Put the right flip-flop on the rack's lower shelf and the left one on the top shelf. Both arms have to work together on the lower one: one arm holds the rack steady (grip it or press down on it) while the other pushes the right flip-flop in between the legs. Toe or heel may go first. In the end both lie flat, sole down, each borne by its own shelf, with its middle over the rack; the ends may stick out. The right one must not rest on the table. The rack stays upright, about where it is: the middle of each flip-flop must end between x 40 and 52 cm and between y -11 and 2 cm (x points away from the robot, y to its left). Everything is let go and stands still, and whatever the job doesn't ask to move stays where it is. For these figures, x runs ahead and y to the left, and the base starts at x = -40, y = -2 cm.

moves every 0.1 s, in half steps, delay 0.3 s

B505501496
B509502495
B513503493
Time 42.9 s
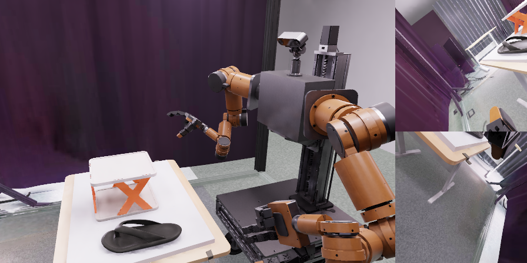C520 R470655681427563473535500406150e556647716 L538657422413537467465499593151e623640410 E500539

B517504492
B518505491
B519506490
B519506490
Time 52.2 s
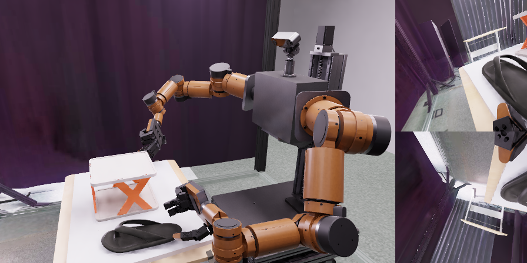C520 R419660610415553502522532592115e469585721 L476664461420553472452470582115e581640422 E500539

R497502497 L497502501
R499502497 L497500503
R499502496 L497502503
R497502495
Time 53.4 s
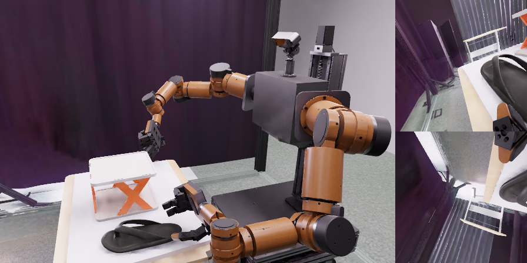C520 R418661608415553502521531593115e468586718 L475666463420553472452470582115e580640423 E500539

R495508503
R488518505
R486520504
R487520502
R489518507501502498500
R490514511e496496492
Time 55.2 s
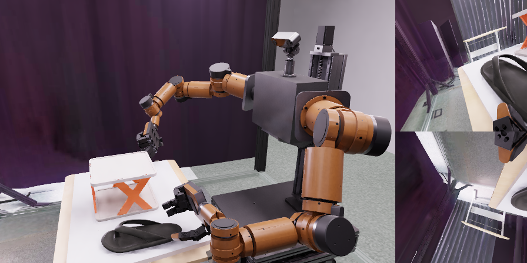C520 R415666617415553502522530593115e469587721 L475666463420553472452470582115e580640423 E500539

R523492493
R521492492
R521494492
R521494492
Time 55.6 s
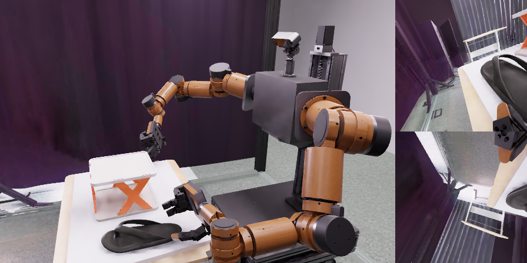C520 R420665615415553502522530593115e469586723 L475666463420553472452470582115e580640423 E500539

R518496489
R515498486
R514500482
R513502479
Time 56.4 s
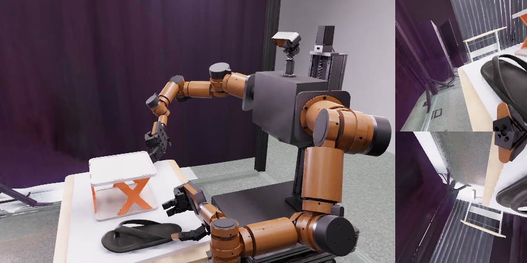C520 R427664609415553503522530593115e469586721 L475666463420553472452470582115e580640423 E500539

R506502487
R506502489
R507502485
R507500485
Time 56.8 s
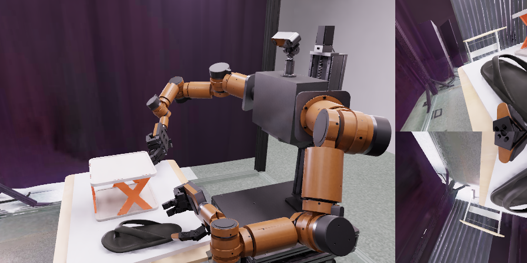C520 R429664605415553502522530593115e468588719 L475666463420553472452470582115e580640423 E500539

R506500487
R506502487
R506502487
R506500489
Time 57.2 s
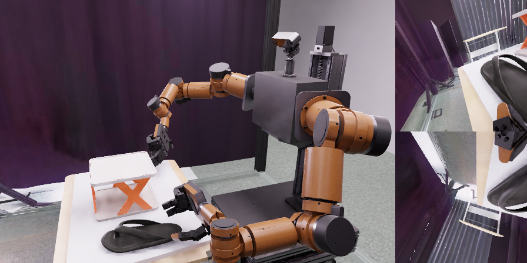C520 R430664602415553503522530593115e468589717 L475666463420553472452470582115e580640423 E500539

R505500491
R505500491
R504502493
R504502493
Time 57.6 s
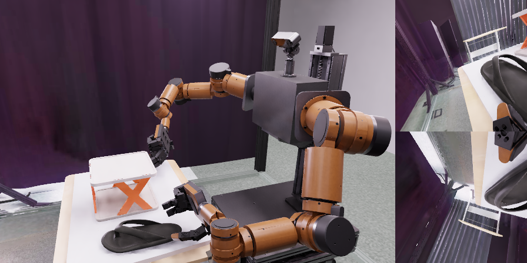C520 R431665600415553503522530593115e467589715 L475666463420553472452470582115e580640423 E500539

R502500492
R502500494
R503500497
R503500497
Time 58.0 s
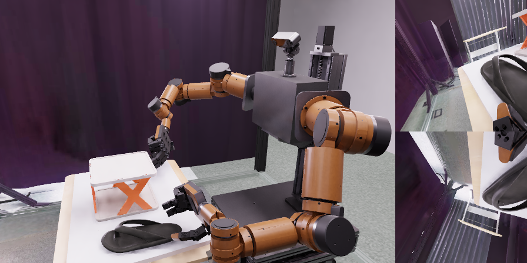C520 R432665598415553502522530593115e467590714 L475666463420553472452470582115e580640423 E500539

R502500494
R502500494
R501500496
R501500496
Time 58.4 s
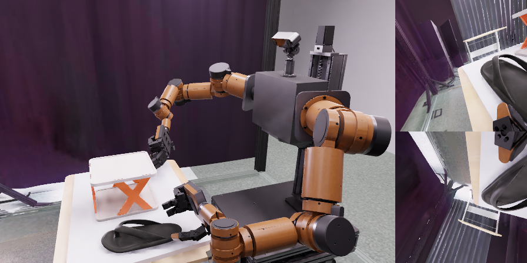C520 R432665597415553502522530593115e467590714 L475666463420553472452470582115e580640423 E500539

R501502496
R503502497
R503500497
R502500494
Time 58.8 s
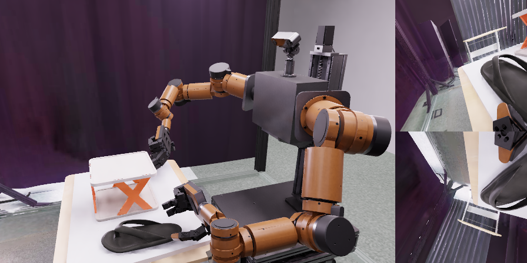C520 R433665596415553502522530593115e467591713 L475666463420553472452470582115e580640423 E500539

R502500494
R501500496
hold
hold
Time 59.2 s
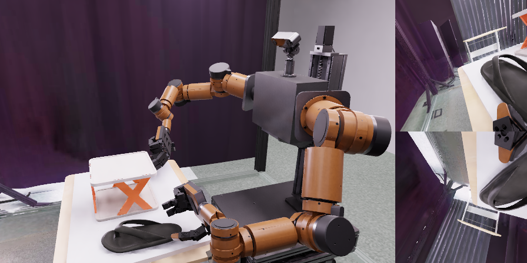C520 R433665596415553503522530593115e467591713 L475666463420553472452470582115e580640423 E500539

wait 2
R500502500 L500502500
R498504499 L500504500
R499504497 L500504500
R499504497500502500500 L498504499
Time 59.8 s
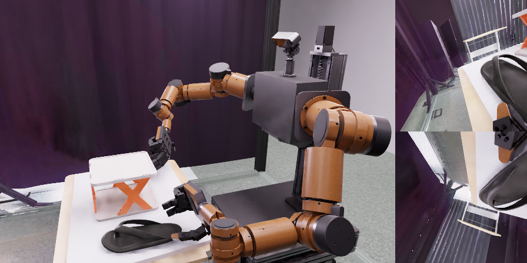C520 R433665595415553503522530593115e467591712 L475666463419552472452470582115e580640423 E500539

R498504499 L498504499
R500504500 L500504500
R498504499500502500500 L500504500
hold
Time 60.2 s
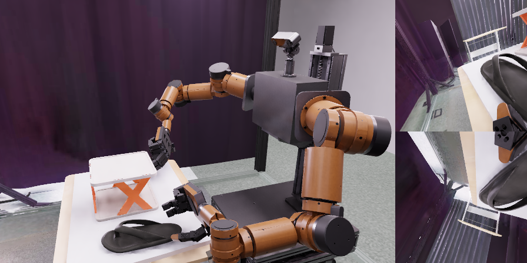C520 R433666595415553503523530593115e467592712 L474667463420553472452470582115e580640423 E500539

R501504498 L498504499
R499504497 L498504499
R499504497500502500500 L500504500
R498504499 L500504500
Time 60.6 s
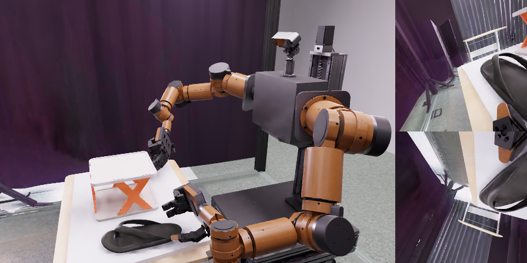C520 R432667595415553504524530592115e467593711 L474667462420552472452470582115e580640423 E500539

R498504499 L498504499
R498504499500502500500 L498504499
R499504497 L500504500
R501504498
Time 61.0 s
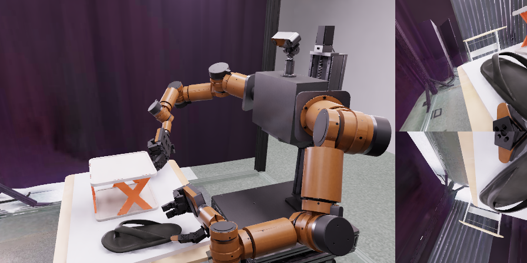C520 R432668594415553505524531592115e467594711 L474668462420552472452470582115e580640424 E500539

R498504499500502500500 L500504500
R498504499 L498504499501500498500
R501504498 L498504499
R499504497500502500500 L498504499
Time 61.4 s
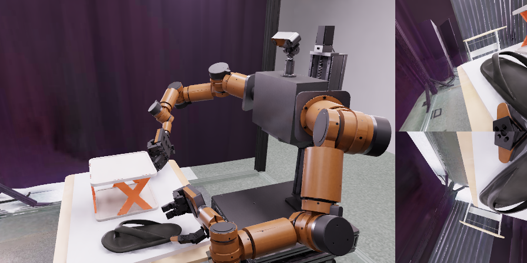C520 R432668594416553506526530592115e467595711 L474669462419552472452470582115e579640424 E500539

R498504499
R498504499 L500504500
R498504499500502500500 L500504500
R500504500 L499502502
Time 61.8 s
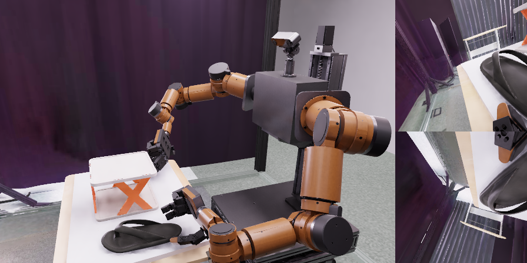C520 R431669594416553507527530591115e468596710 L474670462420553472452470582115e579639424 E500539

R501504498 L497504501
R499504497 L498504499
R498504499502502501500 L500504500
R498504499 L500504500502502501500
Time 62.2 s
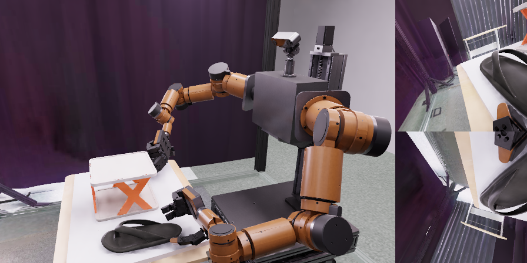C520 R431670594416553508528530591115e468597710 L473670462420553472452470582115e579639424 E500539

R499504497 L500504500
R499504497500502500500 L498502499
R499504497 L498502499
hold
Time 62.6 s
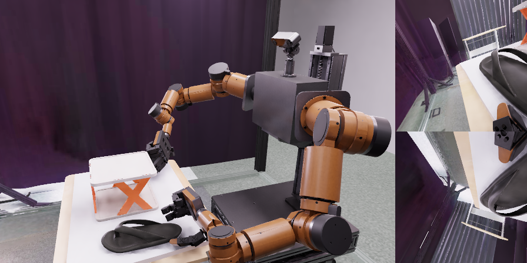C520 R430671593416553509528530591115e468598709 L473671462420553474452469582115e578639424 E500539

R500504500 L500504500
R500506500 L500504500
R498504499 L500504500
R498502499
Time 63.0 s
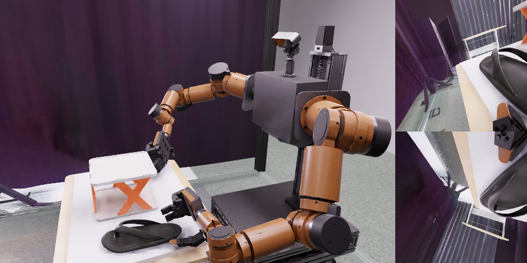C520 R430672593416553510529530591115e468598709 L473672462420553474452469582115e578639424 E500539

R500504500 L500504500
R500506500 L500504500
R500506500 L500504500
R499504502 L500504500
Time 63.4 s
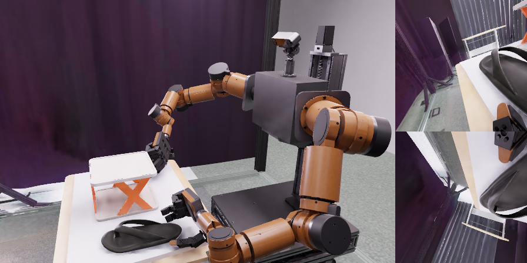C520 R430672593416553510529530591115e468599708 L473673462420553474452469582115e578639425 E500539

R499504502 L500504500
R500504500 L498506499
R500500500 L500500500
L500500500
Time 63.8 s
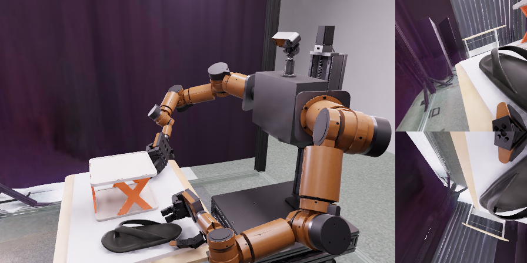C520 R430673593416553510529530591114e468600708 L473673462420553474452469582115e578639425 E500539

hold
L500500500
L502498501
hold
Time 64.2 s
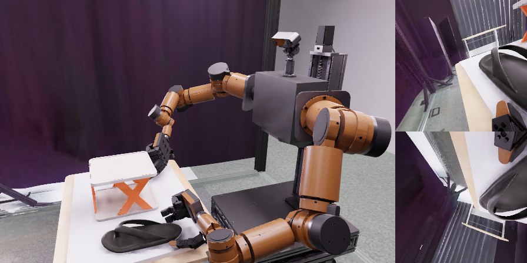C520 R430673593416553509529530591114e468600708 L473674462420553474452469582115e578639425 E500539

hold
hold
R500502500500500500460 L500500500500500500460
R500504500500500500460 L500502500500500500460
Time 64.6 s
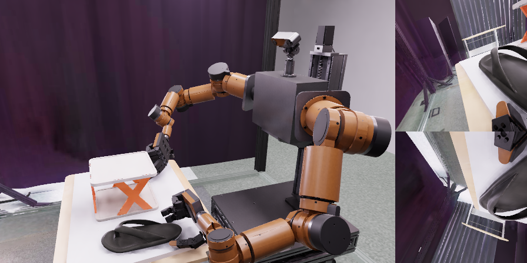C520 R430673593416553509529530591114e468600708 L473673462420553474453469582115e578639425 E500539

R500504500500500500460 L500504500500500500460
R501504498500500500460 L500504500500500500460
R501502498500500500484 L502502501500500500485
R500502500500500500495 L502502501
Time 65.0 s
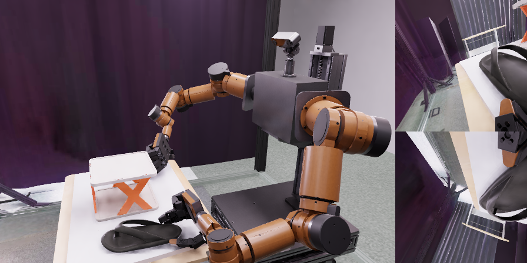C520 R430674593416553510529530591050e468600708 L473674462420553474452469582049e578639425 E500539

R500502500500500500494 L500502500500500500495
R501500498500500500495
R503496499499500502505 L499492502499500502506
R502494501 L499486502
